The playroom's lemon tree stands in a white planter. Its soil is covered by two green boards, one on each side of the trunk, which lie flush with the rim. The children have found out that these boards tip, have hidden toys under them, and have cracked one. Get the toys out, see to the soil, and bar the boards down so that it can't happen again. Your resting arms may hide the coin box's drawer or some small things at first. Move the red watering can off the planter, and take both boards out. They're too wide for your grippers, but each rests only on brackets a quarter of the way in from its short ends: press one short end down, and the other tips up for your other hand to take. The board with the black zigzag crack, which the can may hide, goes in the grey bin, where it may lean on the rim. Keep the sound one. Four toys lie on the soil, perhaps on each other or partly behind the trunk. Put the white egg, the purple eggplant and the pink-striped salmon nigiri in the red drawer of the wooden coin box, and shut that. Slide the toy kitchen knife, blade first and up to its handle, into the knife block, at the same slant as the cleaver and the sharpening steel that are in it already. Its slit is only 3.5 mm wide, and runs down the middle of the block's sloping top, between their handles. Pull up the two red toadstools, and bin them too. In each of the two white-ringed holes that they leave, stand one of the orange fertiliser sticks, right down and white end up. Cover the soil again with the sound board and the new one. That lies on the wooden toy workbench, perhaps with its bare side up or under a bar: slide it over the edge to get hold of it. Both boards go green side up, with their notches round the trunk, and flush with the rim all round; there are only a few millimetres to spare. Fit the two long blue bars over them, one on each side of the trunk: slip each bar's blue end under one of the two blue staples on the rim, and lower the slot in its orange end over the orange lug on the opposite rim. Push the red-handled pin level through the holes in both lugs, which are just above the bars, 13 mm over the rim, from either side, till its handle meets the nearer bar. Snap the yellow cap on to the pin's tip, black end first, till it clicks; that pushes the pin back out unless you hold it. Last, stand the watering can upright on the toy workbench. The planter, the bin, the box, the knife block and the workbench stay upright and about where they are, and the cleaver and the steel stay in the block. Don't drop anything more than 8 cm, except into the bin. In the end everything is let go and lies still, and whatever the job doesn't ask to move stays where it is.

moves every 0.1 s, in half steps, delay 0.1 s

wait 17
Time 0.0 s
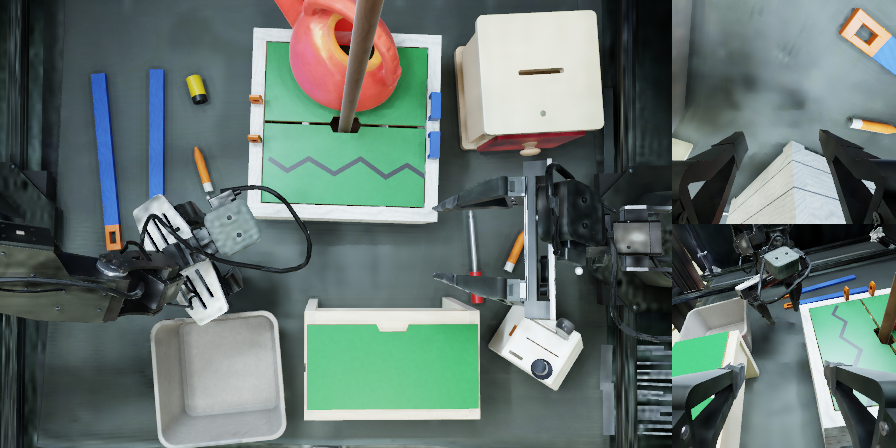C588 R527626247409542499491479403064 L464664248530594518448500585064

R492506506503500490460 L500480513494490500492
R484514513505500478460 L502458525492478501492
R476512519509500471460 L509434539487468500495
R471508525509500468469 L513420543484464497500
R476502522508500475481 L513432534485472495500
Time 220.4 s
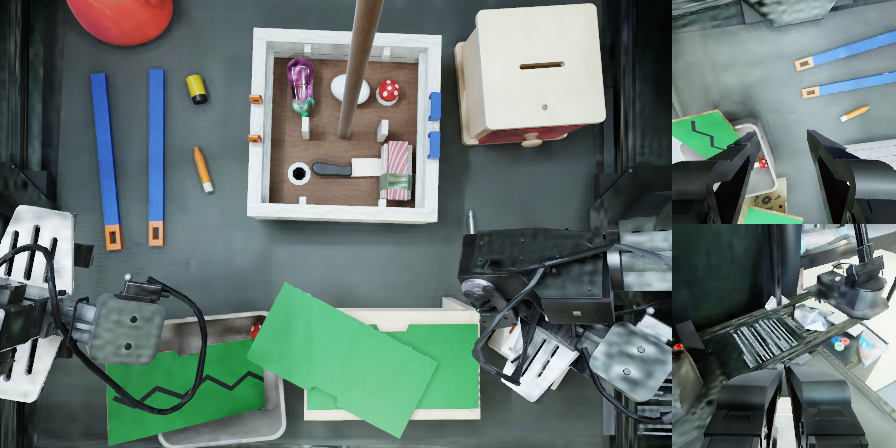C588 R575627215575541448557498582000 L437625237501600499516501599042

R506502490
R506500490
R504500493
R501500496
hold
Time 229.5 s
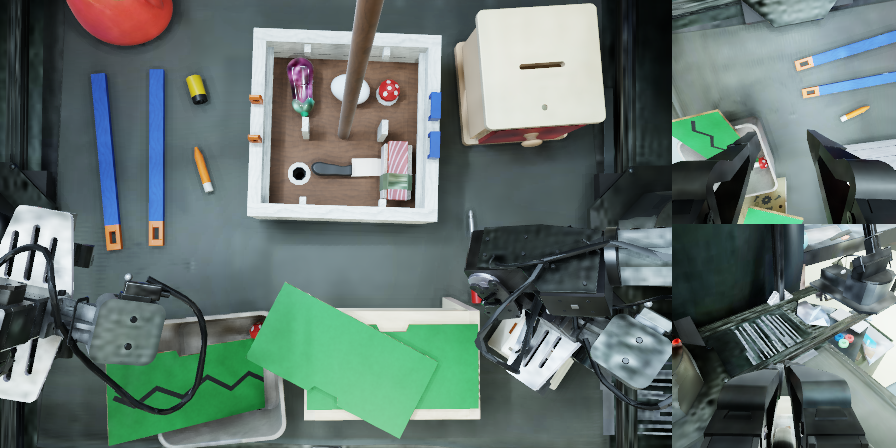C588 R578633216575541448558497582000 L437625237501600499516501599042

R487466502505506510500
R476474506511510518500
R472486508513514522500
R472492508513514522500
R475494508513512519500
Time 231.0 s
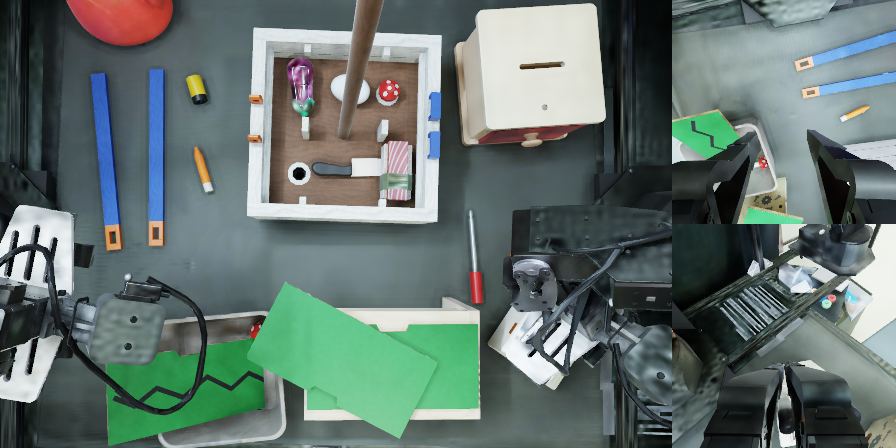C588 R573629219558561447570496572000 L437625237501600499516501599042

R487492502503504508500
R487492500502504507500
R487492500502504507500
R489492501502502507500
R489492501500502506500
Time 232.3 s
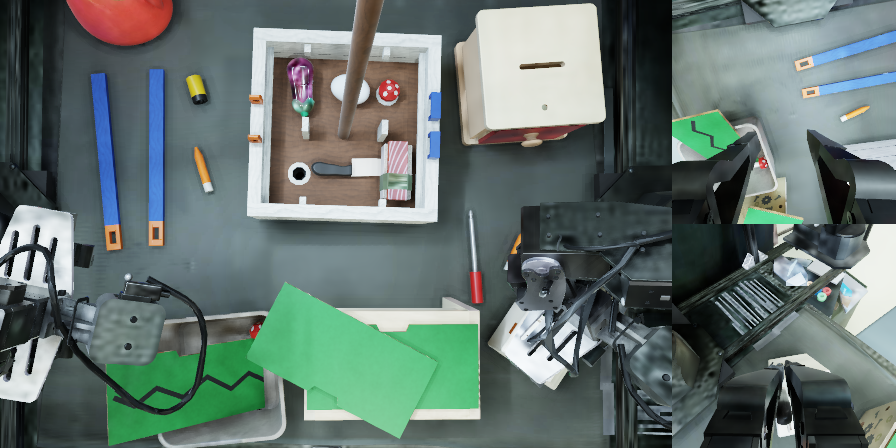C588 R571628219555564446571498570000 L437625237501600499516501599042

hold
R500504500
R500508500
R500512500
R503514500
R504516501
R507518501
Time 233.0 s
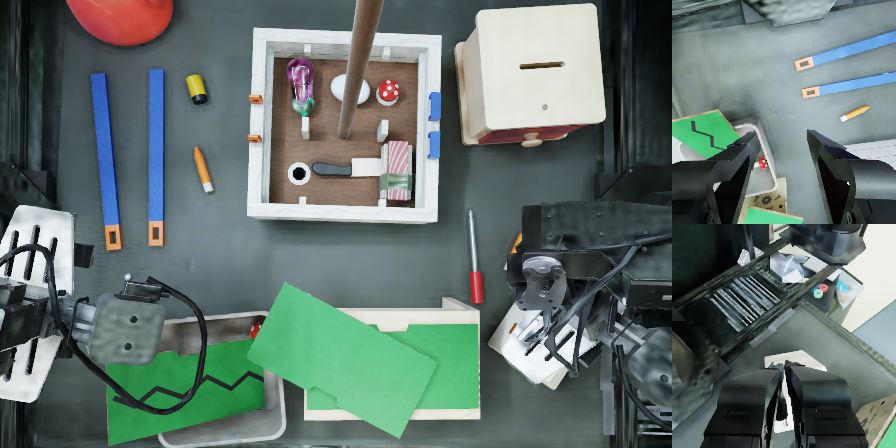C588 R570629219553566446572499569000 L437625237501600499516501599042

R507520501
R509522502
R509522502
R509520502
R510520501
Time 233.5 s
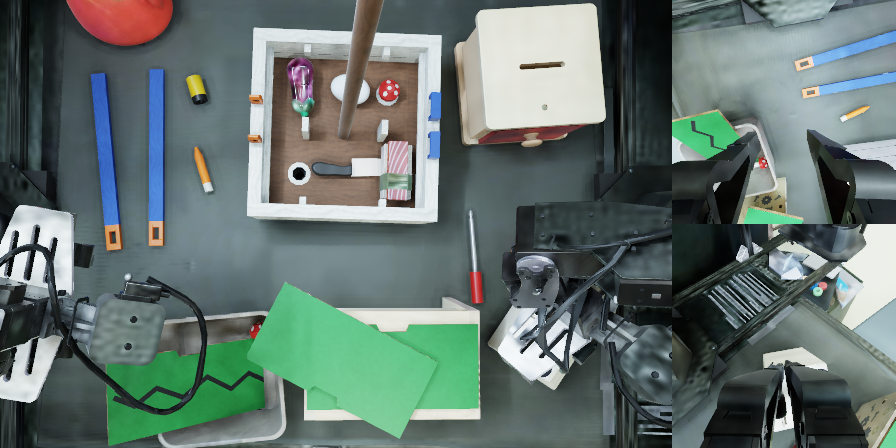C588 R570631219552566446572499569000 L437625237501600499516501599042

R510520501
R510520501
R510520501
R510516501
R510514501
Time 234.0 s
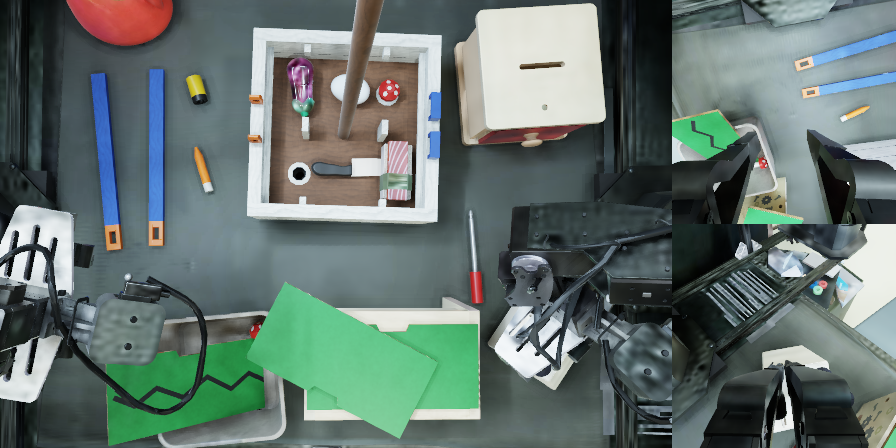C588 R569633219552566446572499569000 L437625237501600499516501599042

R511512502
R510512501
R510512501
R510512501
R510510501
R511510502
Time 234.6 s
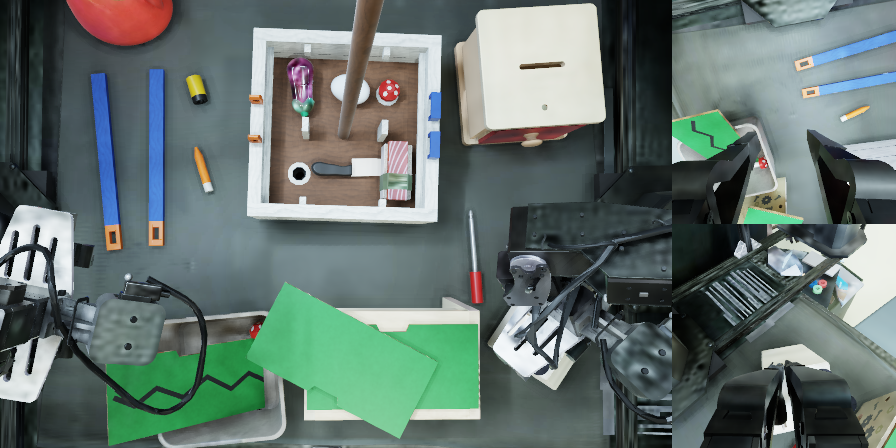C588 R569634219552565446572499569000 L437625237501600499516501599042

R509508502
R507506501
R507506501
R506506502
R507506501
R507506501
R507506501
R506506502
R507506501
R506504500
R504504501
R504504501
R504504501
R504504501
R504504501
R504504501
R504504501
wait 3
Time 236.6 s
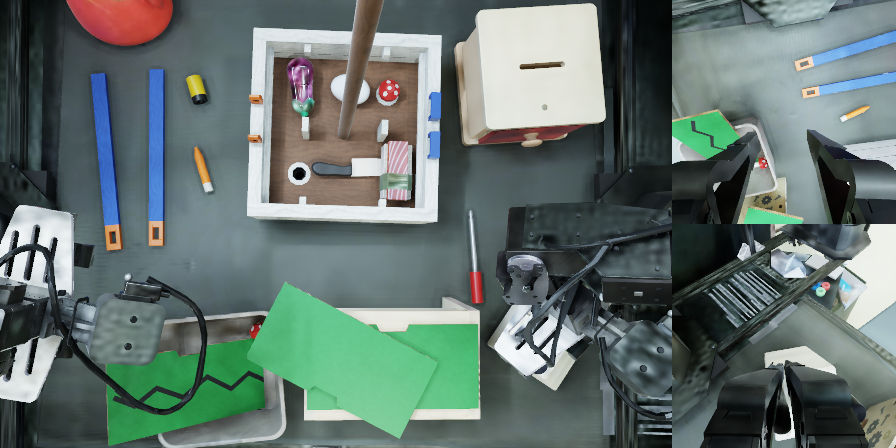C588 R571635219554564446572498570000 L437625237501600499516501599042

hold
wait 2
R498482499
R498464499
R490456497
R477456490
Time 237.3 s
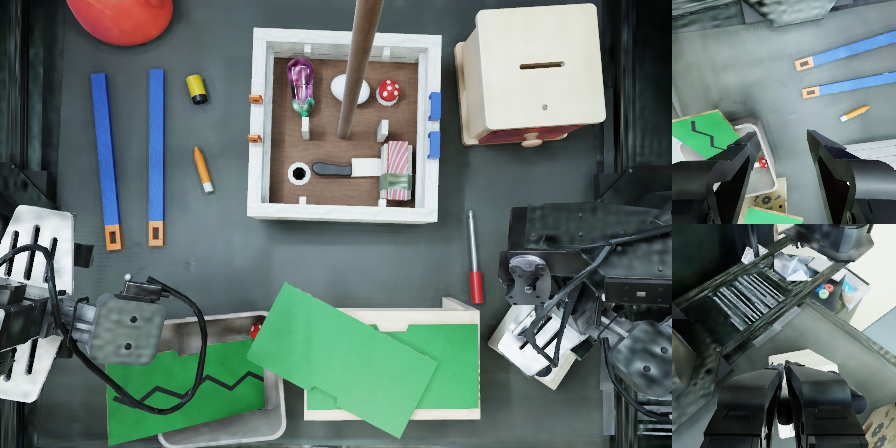C588 R571633220555564446571497570000 L437625237501600499516501599042

R469470487
R466480481
R466488481
R467490483
R472492484
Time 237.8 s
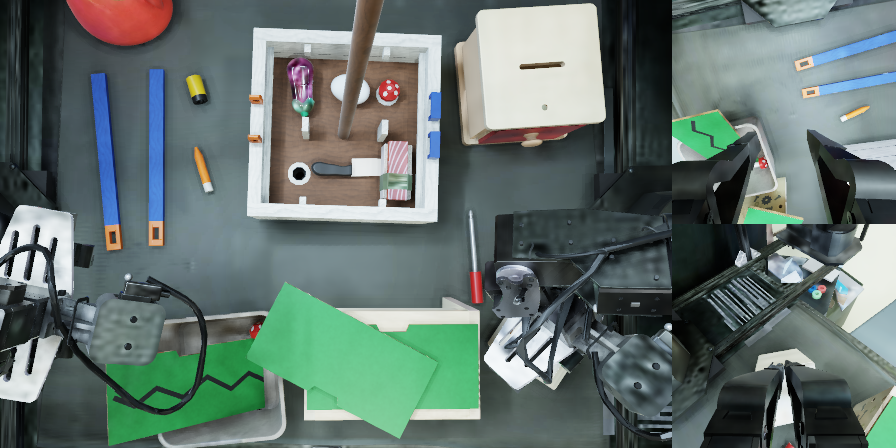C588 R566629217555564446572497570000 L437625237501600499516501599042

R475492486
R478492486
R479490487
R482490487
R482492490
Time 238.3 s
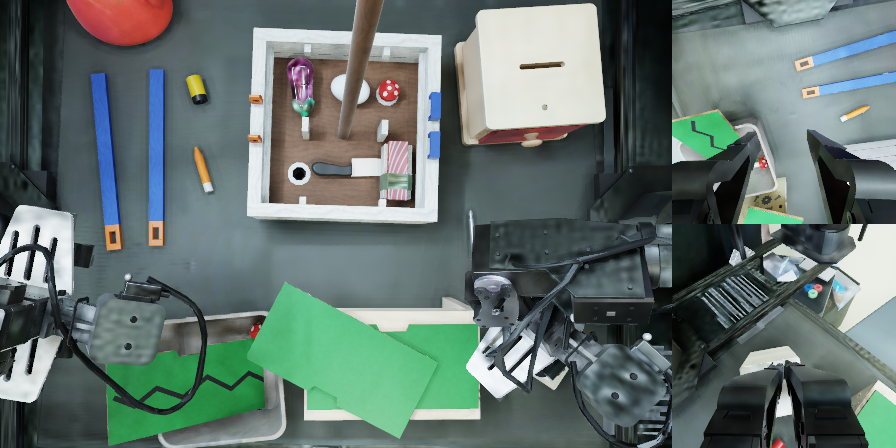C588 R562629216555564446572497570000 L437625237501600499516501599042

R482492490
R485490490
R484490489
R485490490
R488492492
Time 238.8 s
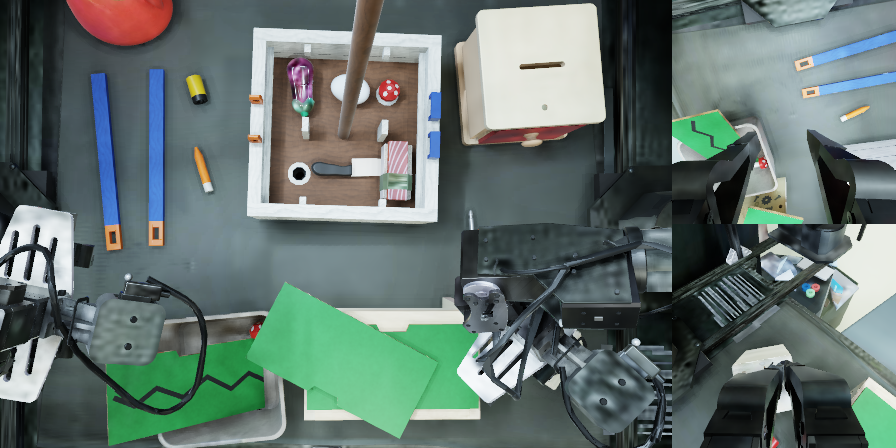C588 R560629215555564446572497570000 L437625237501600499516501599042

R491492492
R492490493
R494490495
R494492495
R494492495
R494492495
R494492495
R494492495
R494492495
R494490495
R494492495
R494492495
R494490495
R491484492
R486478488
R488482490
